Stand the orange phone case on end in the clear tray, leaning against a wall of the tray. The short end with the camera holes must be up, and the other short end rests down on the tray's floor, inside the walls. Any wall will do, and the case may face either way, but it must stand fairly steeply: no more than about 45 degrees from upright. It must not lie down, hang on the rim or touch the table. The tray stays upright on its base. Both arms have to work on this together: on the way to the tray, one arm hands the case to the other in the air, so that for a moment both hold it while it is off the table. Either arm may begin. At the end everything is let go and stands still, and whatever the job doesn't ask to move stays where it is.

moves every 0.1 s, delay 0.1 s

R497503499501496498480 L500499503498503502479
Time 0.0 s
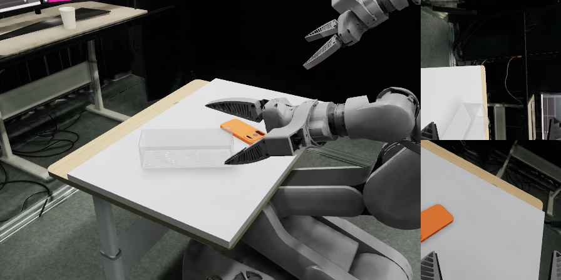C531 R569599550435566537517465592119e695563539 L500604434418536546470407519119e650571364

R493506498502492497479 L500498506497506503479
R486510497505485494492 L500496516493514507492e472503455
R481513496507480492500e489485516 L500494522490520511500e461504445
R480513497507478492500e491478516 L501493527488524513500
R483520491506478490500 L502493530488525513500
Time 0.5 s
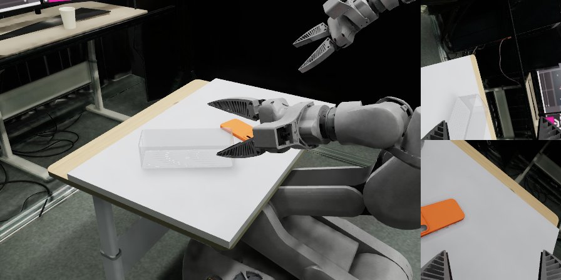C531 R563603549433569527492458590098e690560543 L500603439425533557487407535097e639572349

R482521491507476489500 L502492531488526514500
R480521490507475489500 L502492530487526514500
R480524488506474488500 L502493529487526514500
R480526487506473488500 L502492529487526514500
R483522489506477490500 L501492528487525514500
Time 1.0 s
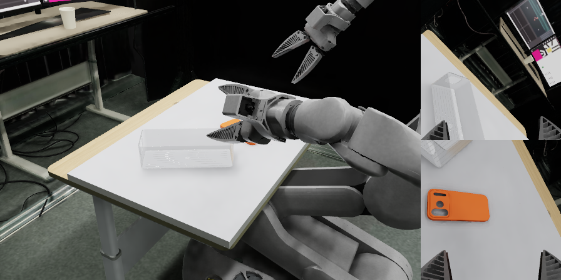C531 R552612546439578508448452571098e683550551 L501600452448533579528419552097e610572332

R486519491505482491500 L501492527487525514500
R487514493504485493500 L501492526487526514500
R476497502506484497500e469516516 L500492526487526515500
R469491506508481498500e464514519 L498492524486525516500
R467492506509479497500e459519518 L498492523486524515500
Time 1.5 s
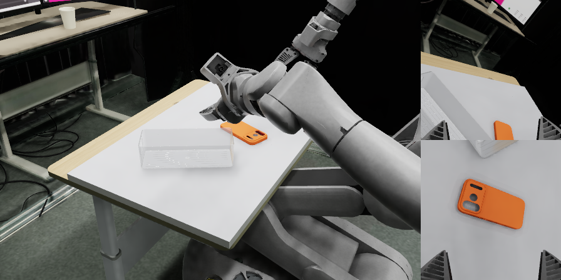C531 R550624540450587497426459554098e674551556 L502597465477543587568443546097e575563327

R464494505510475495500e449533515 L497492523486524515500
R460496503511471493500e438541512 L496492522486524516500
R453501498513464491500e421543510 L494490519488521515500
R449505494515459489500e407535509 L491488517490519514500
R448507494516456488500e401508514 L490488515491517513500e463463528
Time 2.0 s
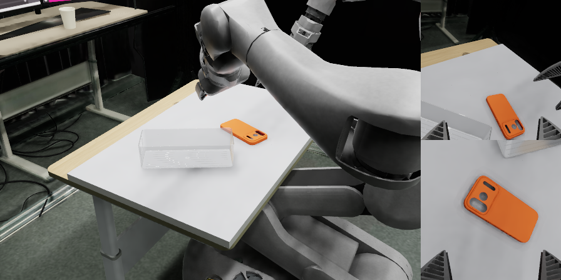C531 R543630540461591490411465529098e659562559 L505597476502559581592467521097e545538336

R449507496516456488500e401482516 L484480515492515514500
R450506502517457488500e401464513 L488475522492518515500e453524535
R451505506518457488500e400455506 L493472529490523517500e445520547
R453502508517461490500e405455497 L495471534490526518500e443503556
R455498508514466492500e416461487 L494469535489526518500e448484559
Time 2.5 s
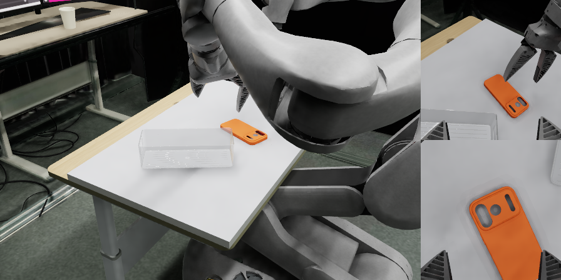C531 R530642534488599489406485468098e625560561 L503598480511571570598483502097e530535348

R462493503509476495500 L493470530491522516500e460473551
R476499496505483496500 L493471525494517513500e473470540
R488504496503489497500 L493475517498510509500
R493503498502493498500e482486492 L495486510499505505500
R497501501502497499500e490487497 L498494505500502502500
